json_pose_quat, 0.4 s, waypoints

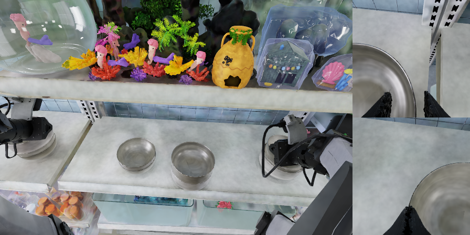R 243 -331 111, 70 11 -70, 11 -99 -5, 2. L 343 404 121, 73 1 -68, 1 -100 0, 34. Camera -83 -4 555, 73 -5 -68, -5 -100 2
{"right": {"position": [0.243, -0.331, 0.111], "rotation": [0.045, -0.922, -0.039, -0.384], "gripper": 0.002}, "left": {"position": [0.343, 0.404, 0.121], "rotation": [0.004, -0.917, -0.006, -0.399], "gripper": 0.034}}

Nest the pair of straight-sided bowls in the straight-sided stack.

{"right": {"position": [0.247, -0.339, 0.124], "rotation": [0.027, -0.917, -0.049, -0.395], "gripper": 0.000}}
